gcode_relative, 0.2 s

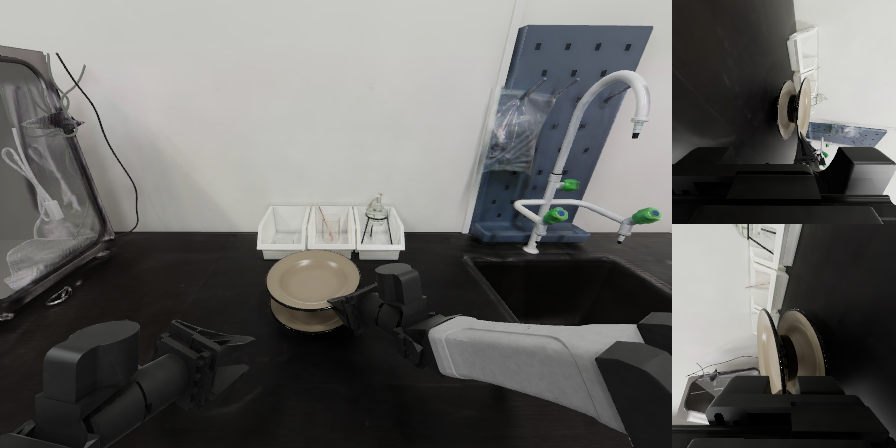R 534 14 108, 82 44 -37, -29 -23 -93, 5. L 386 154 133, 85 -37 -38, 32 -21 92, 48. Camera 91 14 512, 90 -1 -44, -1 -100 1

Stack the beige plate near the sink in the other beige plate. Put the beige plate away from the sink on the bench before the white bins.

T1 G91 G1 X0.6 Y0.1 Z-5.7 A0.1 B-0.2 C-0.1 S0.0
T2 G91 G1 X0.0 Y0.0 Z0.0 A0.0 B0.0 C0.0 S47.6
